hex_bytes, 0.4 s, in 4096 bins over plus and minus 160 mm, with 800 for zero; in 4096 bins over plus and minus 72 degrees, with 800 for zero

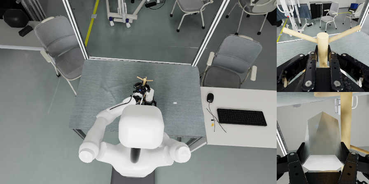R 125 1265 672, 15 -6 99, -98 -12 14, 66. L 78 1128 728, 30 30 91, 95 1 -32, 23. Camera 1362, 2 87 49, 100 -3 0

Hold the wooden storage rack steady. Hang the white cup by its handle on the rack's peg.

8048037F97FF7FF7F9A63800800800800800800FFF
